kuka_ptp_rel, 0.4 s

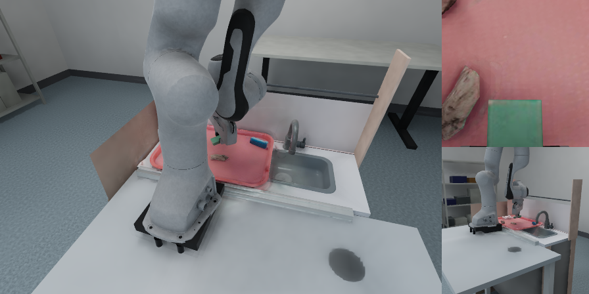R joints -48 15 22 -166 -102 177 -10, 252 -4 67, 4 4 -100, 76 65 6, 28. Camera -404 -233 541, 76 26 -60, 32 -95 0

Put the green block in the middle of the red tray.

PTP_REL {A1 -2.22, A2 2.96, A3 7.46, A4 -1.25, A5 33.16, A6 -4.63, A7 -36.79}
GRIP(23.1)
